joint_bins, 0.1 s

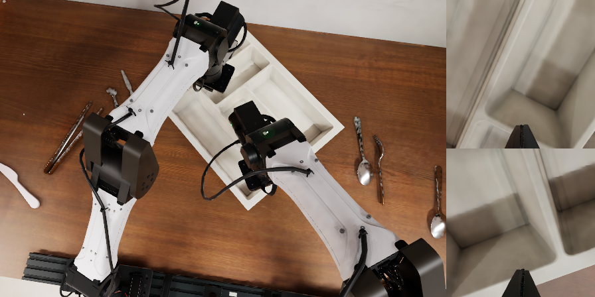R joints 35 108 79 -64 7 5, 285 -78 84, 1 -14 -99, 48 -87 13, 0. L joints -21 141 134 -72 -8 -4, 501 90 90, 20 6 -98, -26 -96 -11, 0. Camera 152 6 747, 26 4 -96, 15 -99 0

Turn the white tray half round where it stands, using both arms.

128 128 128 128 128 128 0 128 128 129 128 128 128 0
